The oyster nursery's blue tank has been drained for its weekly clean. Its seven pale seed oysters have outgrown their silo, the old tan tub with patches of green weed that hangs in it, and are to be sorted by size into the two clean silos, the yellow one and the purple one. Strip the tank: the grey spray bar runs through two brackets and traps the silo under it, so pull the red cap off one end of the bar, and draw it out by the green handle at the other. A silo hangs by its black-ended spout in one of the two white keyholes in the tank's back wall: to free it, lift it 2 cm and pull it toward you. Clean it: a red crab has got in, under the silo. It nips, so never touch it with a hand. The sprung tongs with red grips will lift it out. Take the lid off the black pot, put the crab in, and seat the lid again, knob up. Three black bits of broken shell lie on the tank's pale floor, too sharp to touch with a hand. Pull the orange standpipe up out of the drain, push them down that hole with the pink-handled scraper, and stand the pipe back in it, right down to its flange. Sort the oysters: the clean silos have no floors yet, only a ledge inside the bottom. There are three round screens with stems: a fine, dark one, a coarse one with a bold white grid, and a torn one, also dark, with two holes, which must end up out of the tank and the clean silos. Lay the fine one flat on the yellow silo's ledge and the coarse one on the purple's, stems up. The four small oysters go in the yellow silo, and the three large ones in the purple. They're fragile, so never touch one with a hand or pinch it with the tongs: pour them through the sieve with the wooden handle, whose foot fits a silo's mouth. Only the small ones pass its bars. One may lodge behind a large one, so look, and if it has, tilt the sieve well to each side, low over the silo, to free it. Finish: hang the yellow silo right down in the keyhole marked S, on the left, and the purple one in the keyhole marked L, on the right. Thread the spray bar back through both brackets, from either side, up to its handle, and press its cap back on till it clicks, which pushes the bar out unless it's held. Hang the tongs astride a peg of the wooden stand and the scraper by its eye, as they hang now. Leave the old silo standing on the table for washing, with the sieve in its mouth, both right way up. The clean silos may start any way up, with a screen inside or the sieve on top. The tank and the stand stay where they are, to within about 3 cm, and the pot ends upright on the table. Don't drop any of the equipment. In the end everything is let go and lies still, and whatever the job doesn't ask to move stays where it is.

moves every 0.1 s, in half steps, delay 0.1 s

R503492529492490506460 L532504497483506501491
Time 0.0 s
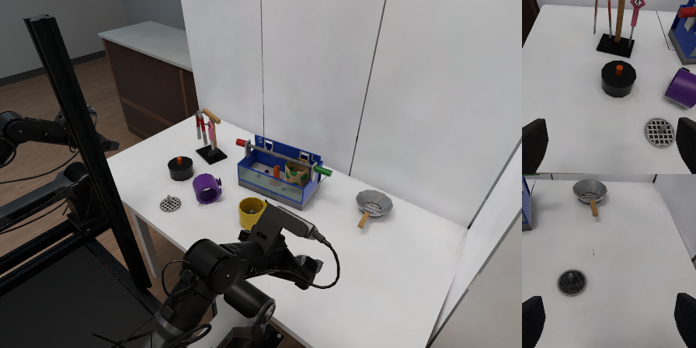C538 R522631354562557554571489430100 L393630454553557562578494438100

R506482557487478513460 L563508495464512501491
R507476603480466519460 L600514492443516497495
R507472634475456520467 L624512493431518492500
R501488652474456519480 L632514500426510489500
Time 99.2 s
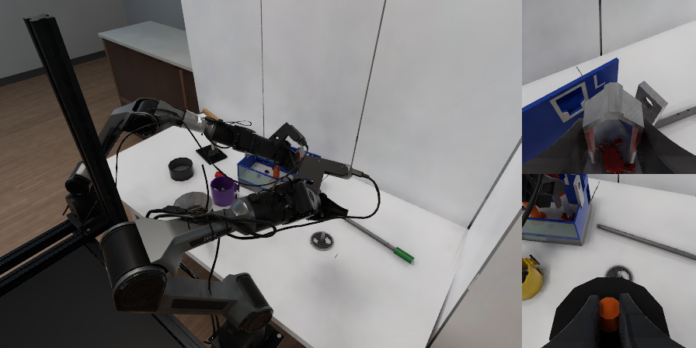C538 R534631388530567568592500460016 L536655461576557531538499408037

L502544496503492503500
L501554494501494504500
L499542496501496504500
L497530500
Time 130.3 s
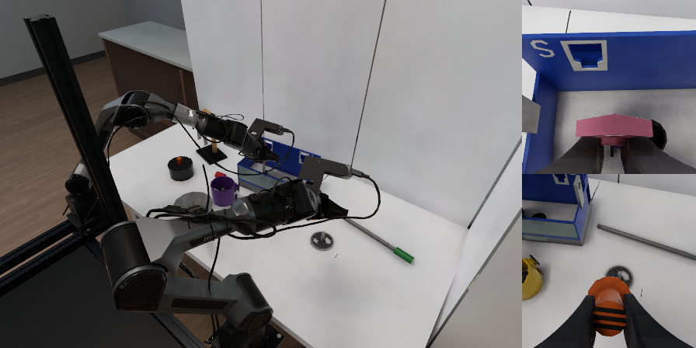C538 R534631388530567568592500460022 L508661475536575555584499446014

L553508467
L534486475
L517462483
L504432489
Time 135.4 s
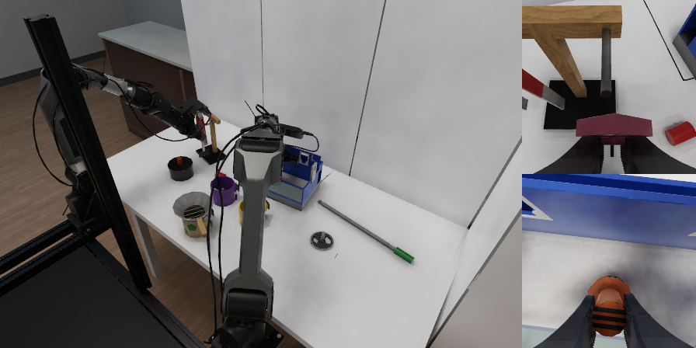C538 R517667468516591537591500459022 L452658503552576538559500419014

hold
hold
hold
hold
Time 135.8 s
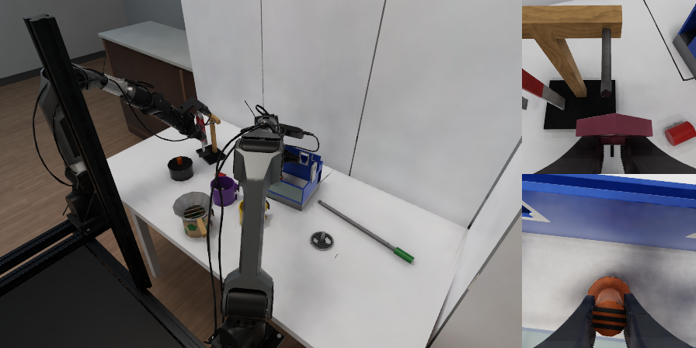C538 R517667468517591538591500459022 L452658503552576538559500419014

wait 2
R500506500 L504500505
R500512500 L505500509
R497518500 L507500512
R497522500 L513494515
R497522500 L517492514
R497522500 L519492510
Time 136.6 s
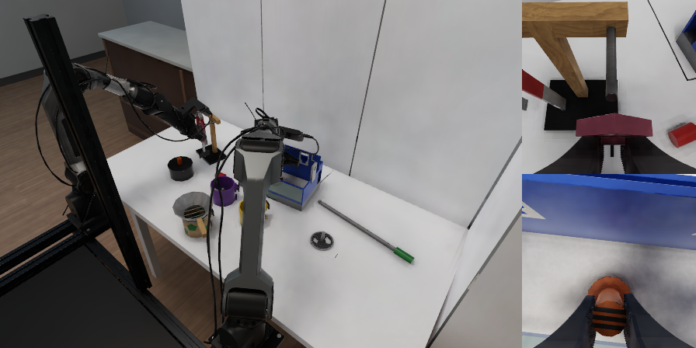C538 R517670468517591537591500459022 L453659505552576538560500420014

R496514498 L519494510
R497508500 L519494510
R498506501 L520496512
L523498512
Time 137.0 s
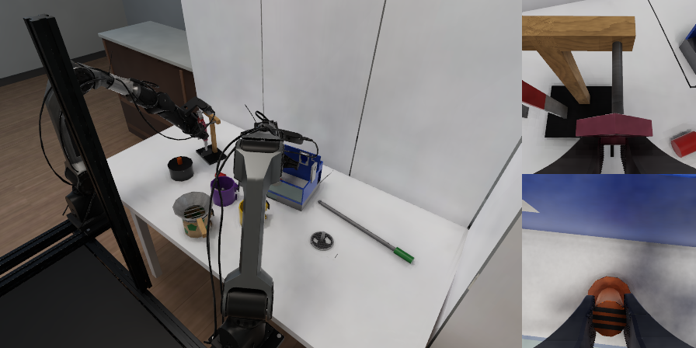C538 R517672468517591537591500459022 L455660507552576539560500420014

L525498511
L527498511
L520502509
L517506504
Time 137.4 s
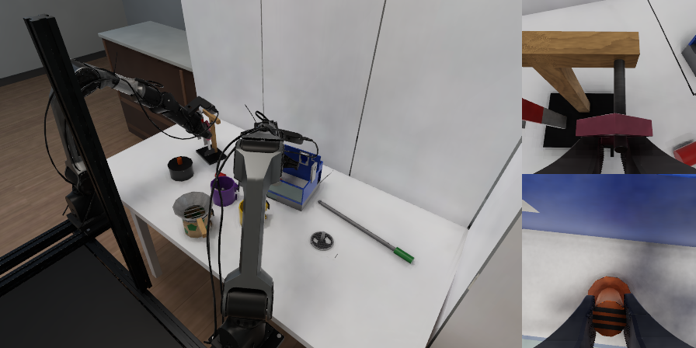C538 R517672468517591537591500459022 L457661509551577539560500420014

L513502503
L510500502
L508498501
L507498502
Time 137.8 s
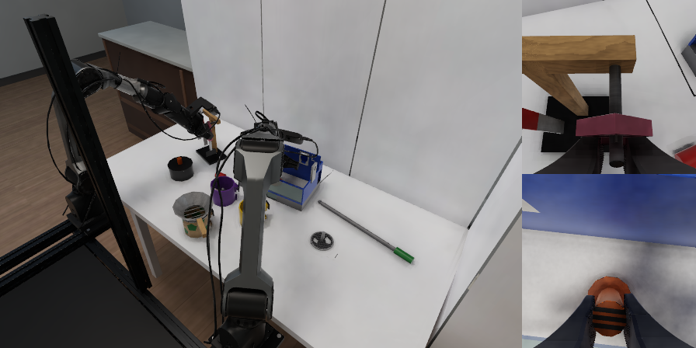C538 R517672468517591537591500459022 L458661509552576538559500420014

L507498502
L506498501
L506498501
L504496502
L503496500
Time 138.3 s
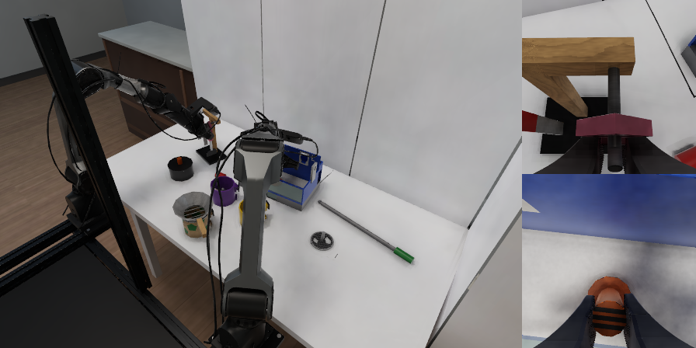C538 R517672468517591537591500459022 L459661509552576538559500419014

hold
hold
hold
R500500500501498502523 L500498500500500500540
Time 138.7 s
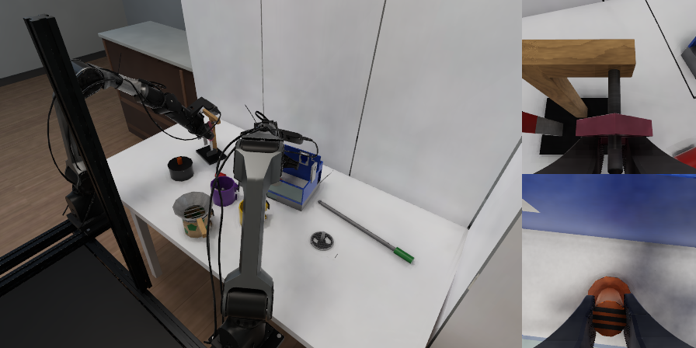C538 R517672468517591537591500459022 L459661509552576538560500420014

R500500500501498502523 L500498500500502500540
R500500500500500500519 L502498499500502500540
R501500494 L500498500501502502540
R501498494 L499500498500500500540
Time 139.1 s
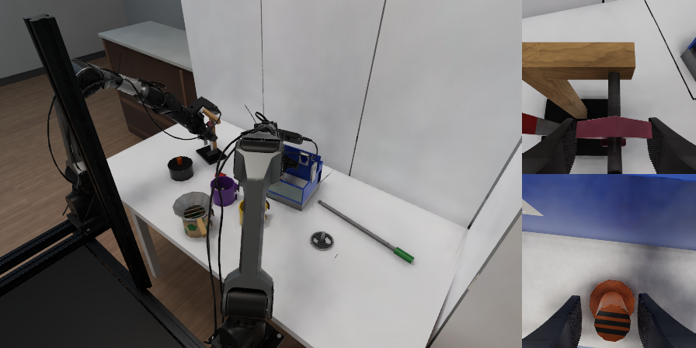C538 R517672469517591539591501459043 L459661510552576539560500420069

R501498494 L499500498500500500529
R501498494 L499500498500502500512
R502498496
R500496497
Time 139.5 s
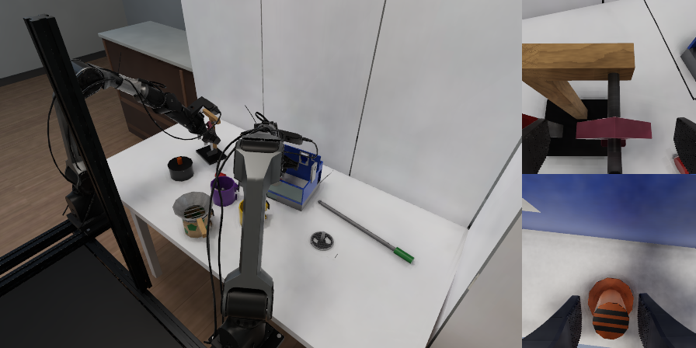C538 R517672468517591538591500459044 L459661510552576539559500419097

R500496500
R500496500
R495468488 L480478485
R491438476 L463454474
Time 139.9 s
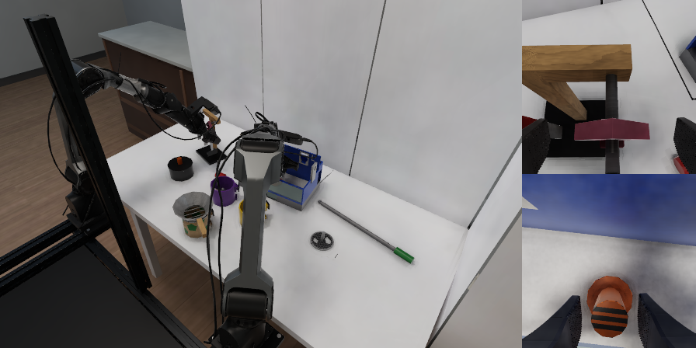C538 R517672468517591537591500459044 L459661509553576538559500419097

R516414448501500502500 L449430457504502502500
R543404426501500504500 L443422446508504504500
R567412406502500506500 L466450443521514503500
R585422393502500506500 L490480441531524503500
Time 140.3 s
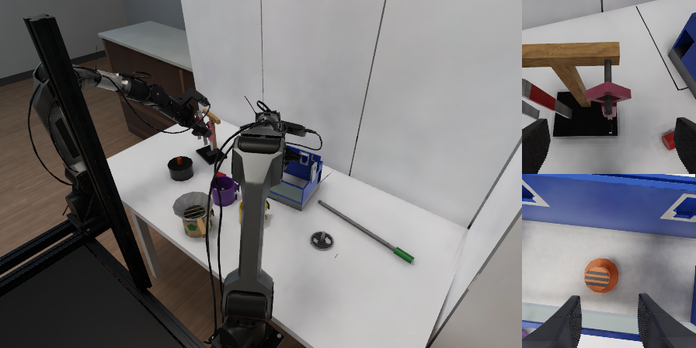C538 R521657458515591539591502459044 L451647502554573541558504418097

R585430383505500506500 L513502440539532504500
R576434378507498505500 L521504444545536501500
R562436371511496504500 L532510435545546494500
R551438367513496503500 L538516430540550492500
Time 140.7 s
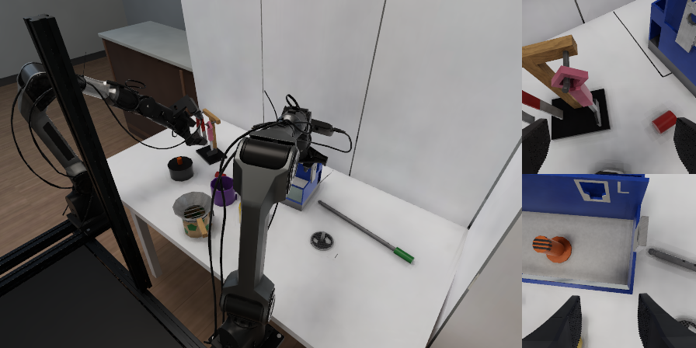C538 R534644438513590542591507458044 L453649491561566545541522412097

R530460410508496501500 L534512441525542490500
R520464408512498498500 L540524426510550487500
R515464392516498497500 L542538413499558486500
R509462363522498492500 L544552399484566487500
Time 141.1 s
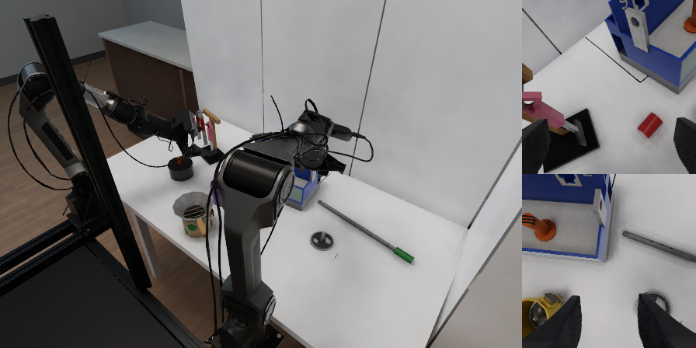C538 R538638423512588547591509460044 L458652483572558537522531408097

R501458357527498486500 L541556396472568492500
R483470363531500477500 L538554398459566498500
R472480372531502472500 L535550404453566503500
R471492402527502470500 L527536423458556506500
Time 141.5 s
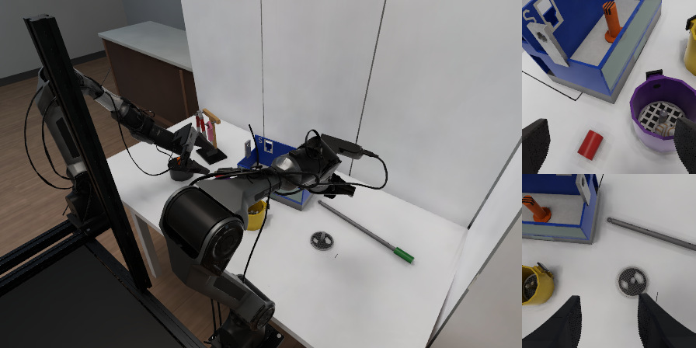C538 R536631397519577561592508461044 L465662466581558496484515402097

R478498430521502469500 L517526439467548507500
R489500465513502481500 L508516462478530505500
R499500486507502489500 L502508477487516503500
R503496497503502495500 L498504488493506501500
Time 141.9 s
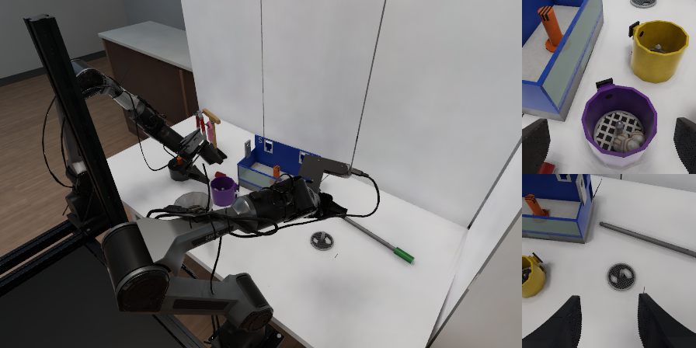C538 R533630388529567568592500461044 L468665460577558473466502406097

R504500499 L499502493
R507500499 L499504496
R507502499 L499504496
R506500501 L499502496
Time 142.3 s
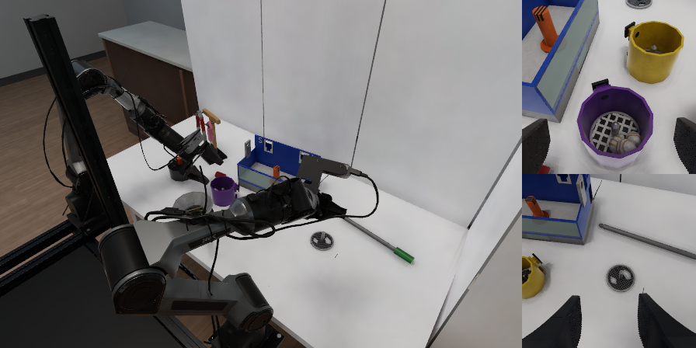C538 R533630388529567568592500461044 L468665459577557472465501406097

R504500499
hold
hold
hold
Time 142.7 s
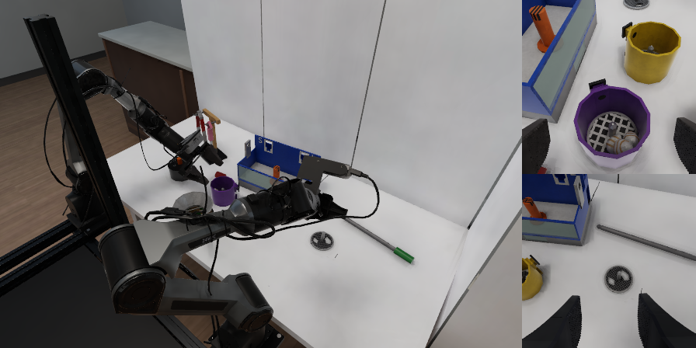C538 R533630388530567568592499460044 L468665459577557471465500406097

hold
L510522497501508502500
L519542492501516502500
L527558488503522500500
L528562484504526499500
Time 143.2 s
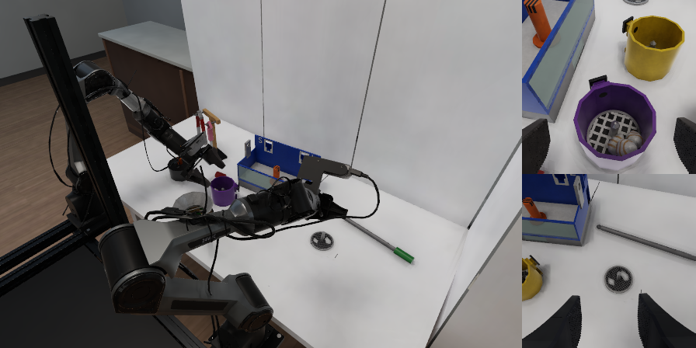C538 R533630388530567568592499460044 L469669459575558468462498408097

L527554483503522497500
L524544482503518497500
L515524487503512497500
L509510492503506497500
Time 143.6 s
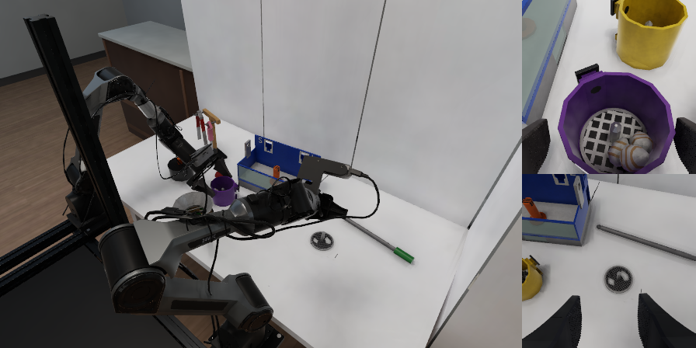C538 R533630388530567568592499460044 L473679457571558460452498412097

L506500495
L503498495
L503498495
L505498496
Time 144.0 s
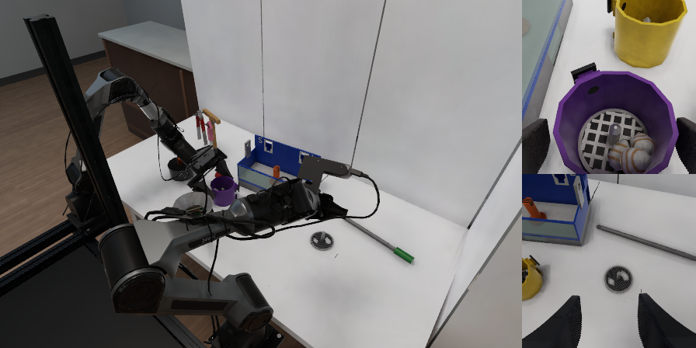C538 R533630388530567568592499460044 L473680457570558459451499413097

L503498497
hold
hold
hold
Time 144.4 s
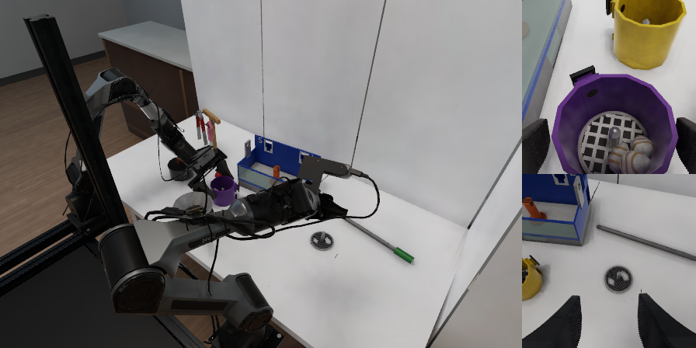C538 R533630388530567568592499460044 L474679456571558459450500413097

hold
L499500498500500500460
L499500498500500500460
L499500498500500500460
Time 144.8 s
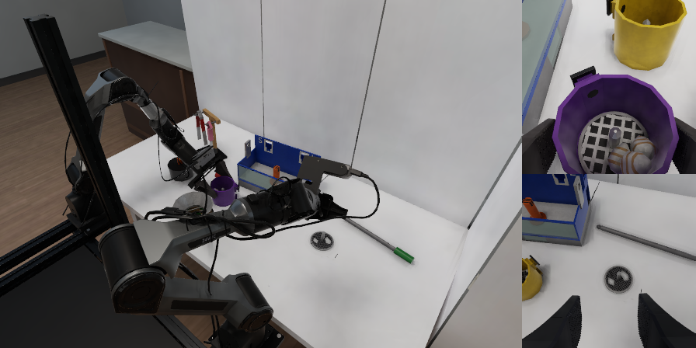C538 R533630388530567568592499460044 L474679456571558459450500413081

L499500498498500501460
L499500498498500501460
L499500498500500500460
L499470498
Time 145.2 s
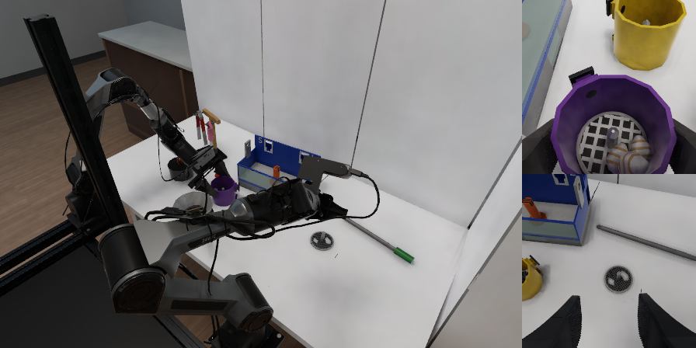C538 R533630388530567568592499460044 L474679456571558459450500413078

L499442498
L498396494498488501490
L500364490498476501490
L518346490498460501490
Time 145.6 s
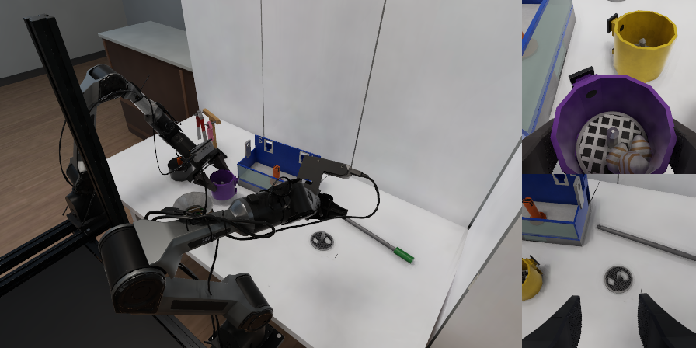C538 R533630388530567568592499460044 L474669456572558462453500412078

L536344491498448501490
L587388501497434500490
L631426517499424498490
L663468531500422497490
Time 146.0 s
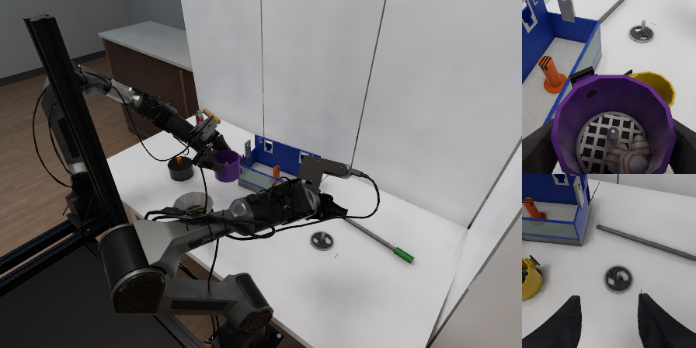C538 R533630388530567568592499460044 L482649452579559481477499403078

L672490539497420497490
L662502540497426497490
L649504535499430496490
L635500534499438496490
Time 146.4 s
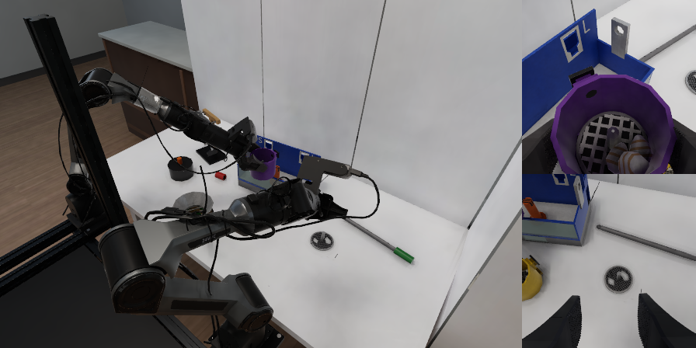C538 R533630388530567568592499460044 L513651455579559515519501402078

L626498530499442496490
L594508526500456497490
L565522522502466499490
L532530520503480497490
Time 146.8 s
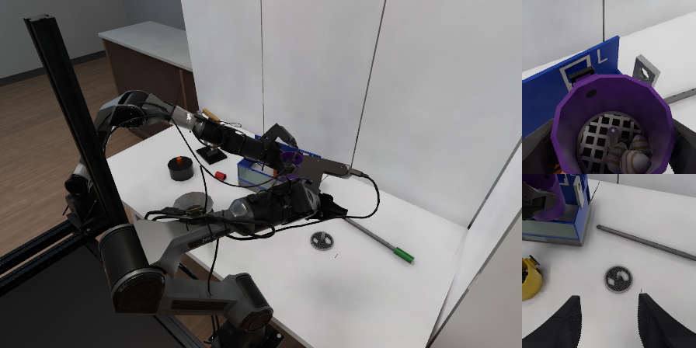C538 R533630388530567568592499460044 L530655458573559534543500409078

L514534520503486497490
L503532516503492500490
L499524511504496502490
L499494511
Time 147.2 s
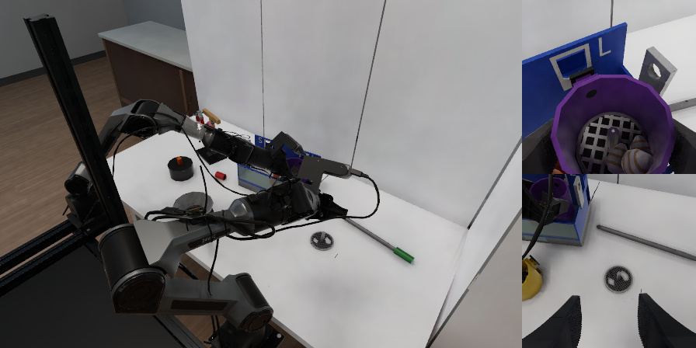C538 R533630388530567568592499460044 L531663459571560537547499412078

L503476510505498496490
L503472510503498495490
L503472510503498495490
L505474509503498495490
